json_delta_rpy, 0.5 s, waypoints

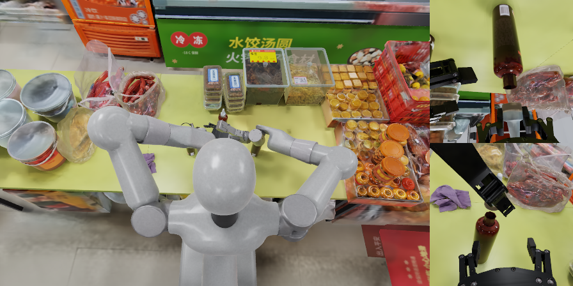R 451 85 191, 24 92 -31, 95 -15 28, 69. L 442 163 224, 60 29 -74, -44 90 0, 27. Camera -186 31 1258, 48 1 -88, 3 -100 1

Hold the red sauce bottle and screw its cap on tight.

{"right": {"position": {"x": -24.7, "y": 38.9, "z": -76.6}, "rotation": {"roll": 16.7, "pitch": 12.8, "yaw": -13.5}, "grip": 1.00}, "left": {"position": {"x": 0.1, "y": 0.0, "z": 0.0}, "grip": 0.13}}
